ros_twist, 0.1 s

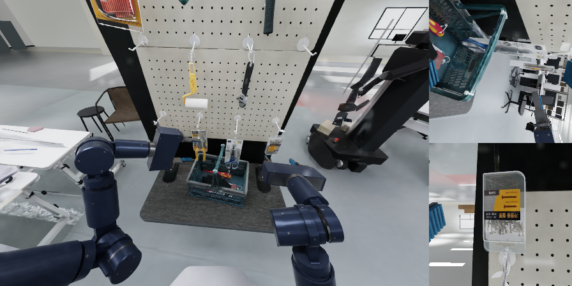R 527 -260 321, 91 -14 -40, 15 99 0, 92. L 561 83 338, 46 -76 -45, 19 -41 89, 92. Base. Head 0 40. Camera 147 -1 727, 77 0 -64, 0 -100 1

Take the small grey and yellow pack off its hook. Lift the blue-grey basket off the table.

right_twist: {linear: {x: 0.000, y: 0.000, z: 0.000}, angular: {x: 0.00, y: 0.00, z: 0.00}}
right_gripper: {position: 0.091}
left_twist: {linear: {x: 0.000, y: 0.000, z: 0.000}, angular: {x: 0.00, y: 0.00, z: 0.00}}
left_gripper: {position: 0.092}
cmd_vel: {linear: {x: 0.030, y: 0.001}, angular: {z: 0.00}}
head: {pan: 0.00, tilt: 0.00}
